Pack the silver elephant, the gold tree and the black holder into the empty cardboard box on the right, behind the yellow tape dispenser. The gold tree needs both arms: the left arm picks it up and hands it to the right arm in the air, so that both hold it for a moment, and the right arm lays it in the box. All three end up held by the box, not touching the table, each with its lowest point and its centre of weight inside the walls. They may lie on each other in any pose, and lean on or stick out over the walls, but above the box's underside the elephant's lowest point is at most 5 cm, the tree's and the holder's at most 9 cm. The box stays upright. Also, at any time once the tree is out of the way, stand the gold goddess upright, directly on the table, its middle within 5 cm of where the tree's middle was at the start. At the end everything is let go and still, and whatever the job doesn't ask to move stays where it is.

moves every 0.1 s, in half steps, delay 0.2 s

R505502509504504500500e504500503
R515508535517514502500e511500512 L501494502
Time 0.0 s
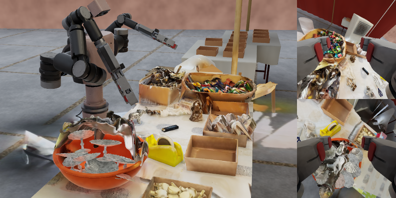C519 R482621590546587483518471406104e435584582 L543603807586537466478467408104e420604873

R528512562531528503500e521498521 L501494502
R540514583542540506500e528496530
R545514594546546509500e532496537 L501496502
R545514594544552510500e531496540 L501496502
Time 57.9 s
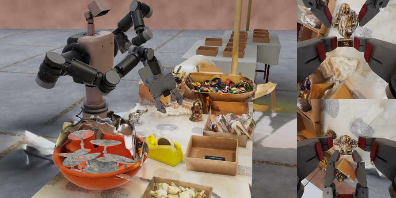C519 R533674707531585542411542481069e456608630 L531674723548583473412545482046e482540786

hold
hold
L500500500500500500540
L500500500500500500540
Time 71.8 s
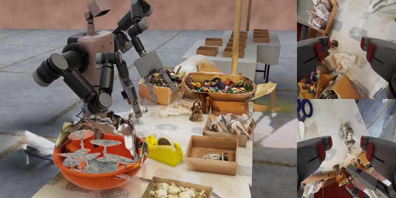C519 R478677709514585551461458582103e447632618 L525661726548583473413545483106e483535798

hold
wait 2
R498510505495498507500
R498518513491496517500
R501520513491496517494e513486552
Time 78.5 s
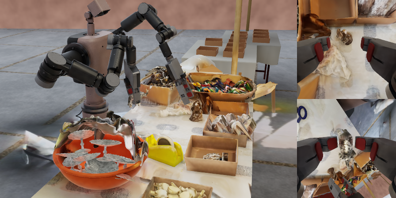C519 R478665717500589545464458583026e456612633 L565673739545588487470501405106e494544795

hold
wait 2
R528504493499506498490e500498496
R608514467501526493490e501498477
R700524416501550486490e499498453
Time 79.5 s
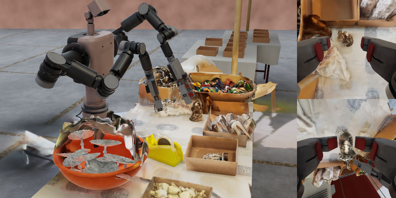C519 R521670694526588538493462592025e455611622 L565673740545588486470501405106e495545795

R633506311488536482490e492496456
R595498312487532484490e490494462
R608490266479536479490e489490456
R569492308482528487490e490490466
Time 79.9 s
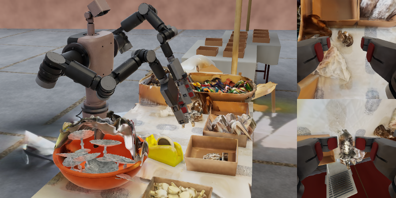C519 R556670651551584518516470594025e453610613 L565673740545588486470501405106e495545795

R524496427493510495490e498496488
R504500486
hold
hold
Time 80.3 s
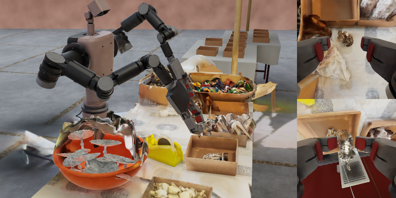C519 R565669626557582504526477594025e452609608 L565673740545588486470501405106e495545795

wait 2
R501510502
R500522500
R500528500
R500528500
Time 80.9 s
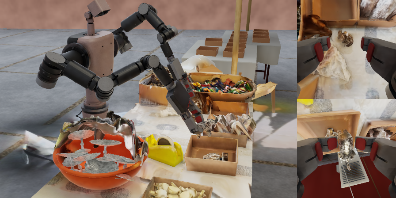C519 R565671626557582504526477594025e452610608 L565673740545588486470501405106e495545795

R497528499
R498528501
R500528500
R500528500
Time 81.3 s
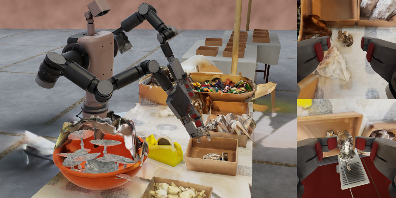C519 R565677627557582504526477594025e451614608 L565673740545588486470501405106e495545795

R500524500
R500522500
R499518498
R499516498
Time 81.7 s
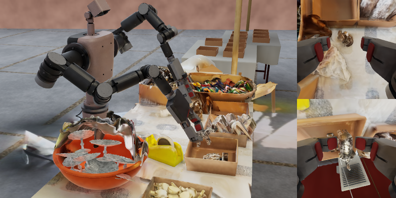C519 R565682627557582504526477594025e450617608 L565673740545588486470501405106e495545795

R500512500
R500510500
R500504500500500500540
R498498501500498500540
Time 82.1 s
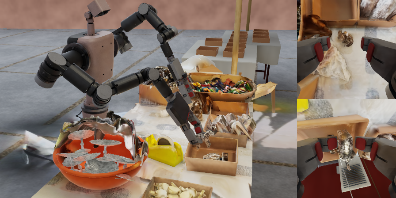C519 R565685626557582504526477594025e450618608 L565673740545588486470501405106e495545795

R500496500500498500540
R500496500500500500507
R501494502
R500496500
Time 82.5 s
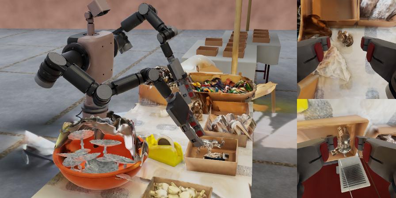C519 R565685627557582505525477594069e450618608 L565673740545588486470501405106e495545795

R500486500
R500478500
R502474499
R502474499
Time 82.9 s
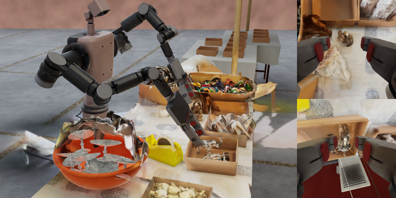C519 R565682626557582504525477594069e450617608 L565673740545588486470501405106e495545795

R500474500500500500508
R500474500500500500507
R502474499500500500509
R502474499500500500507
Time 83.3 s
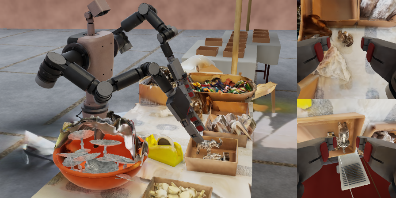C519 R565677626557582505526477594076e451613608 L565673740545588486470501405106e495545795

R500474500500500500512
R500474500500500500509
R501474502500500500516
R501474502500500500513
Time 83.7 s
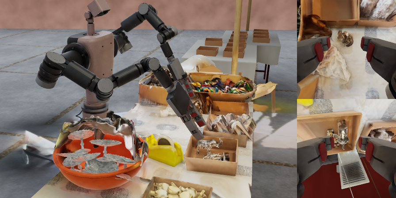C519 R565671626557582505526477594093e452610608 L565673740545588486470501405106e495545795

R500484500
R502494499
hold
hold
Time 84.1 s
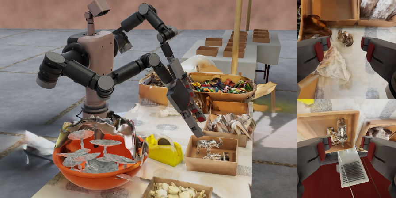C519 R565668626557582504526477594106e452608608 L565673740545588486470501405106e495545795

hold
hold
L506508499500494500500
L514516497500490500500
L515520498500492500500
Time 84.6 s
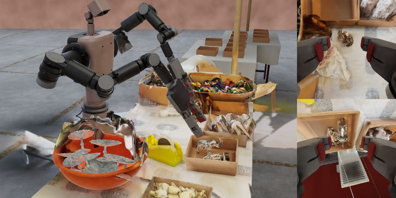C519 R565668626557582504526477594106e453607609 L566674740545588487472500404106e495545794

L515520498500492500500
L515522498500494500500
L514522497500496500500
L512522498
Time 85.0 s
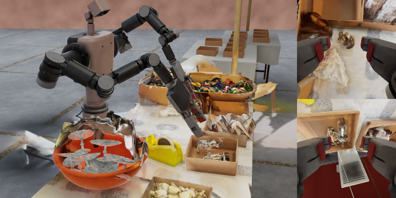C519 R565668626557582504526477594106e453607609 L570678740546588490478500403106e497549790

L512524498
L512524498
L511524499
L511524499
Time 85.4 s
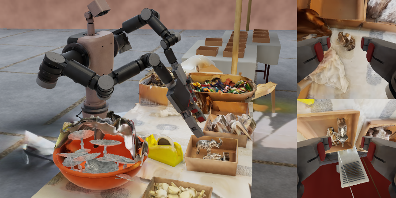C519 R565668626557582504526477594106e453607609 L572683739546588490479500402106e499553788

L512524498e504518482
L512524498e502518483
L512522500
L511522499
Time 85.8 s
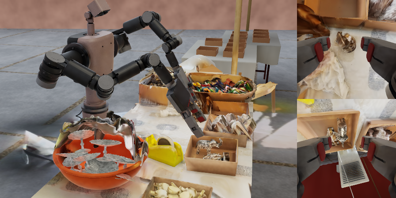C519 R565668626557582504526477594106e453607609 L575688738546588490479500402106e501556786

L511520499
L509518500
L506516499
L502508499500498500480
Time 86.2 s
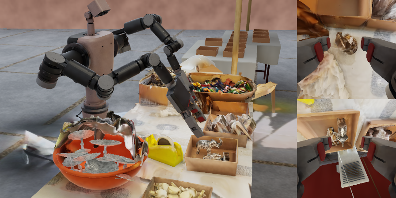C519 R565668626557582504526477594106e453607609 L577692738546588490479500402106e503559784

L500502500500498500480
L500500500500500500481
L500500500500500500481
L500500500500500500489
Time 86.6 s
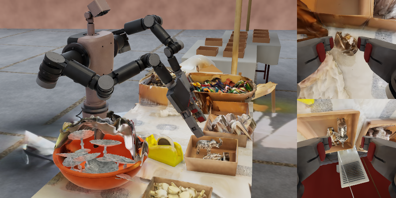C519 R565668626557582504526477594106e453607609 L578693738546588491480500402070e503561784

L500500500500500500491
L500500500500500500494e491498491
L500500500500500500491e490498490
L502500503500500500496
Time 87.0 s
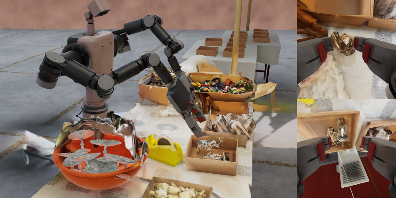C519 R565668626557582504526477594106e453607609 L577693738546588491480500402048e503561783

L502500499500500500491
L502500499500500500471
L500500500500500500465
L500500500500500500478
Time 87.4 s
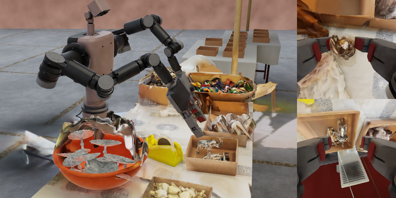C519 R565668626557582504526477594106e453607609 L578693738546588491480500402030e503561783

L500500500500500500483
L500490500500500500483
L500480500500500500483
L502474499
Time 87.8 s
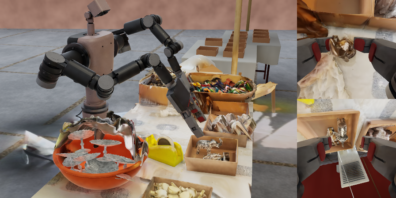C519 R565668626557582504526477594106e453607609 L577693738546588491480501402023e502560783

L502474499
L502476499
L500476500
L500476500
